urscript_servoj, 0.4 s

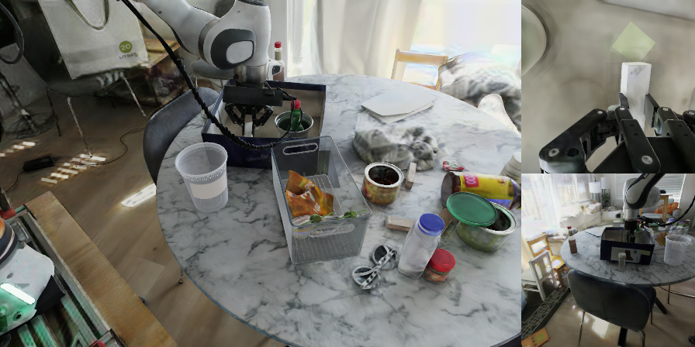R joints -7 35 5 -104 3 136 -47, 628 -20 51, -8 8 -99, -65 76 11, 24. Camera 133 -579 569, 51 53 -68, 69 -73 -6
servoj([-0.1292, 0.6077, 0.0808, -1.8181, 0.0478, 2.3688, -0.8168])
rq_move(186)

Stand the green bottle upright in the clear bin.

servoj([-0.1098, 0.6171, 0.0644, -1.8325, 0.0245, 2.4030, -0.7851])
rq_move(255)
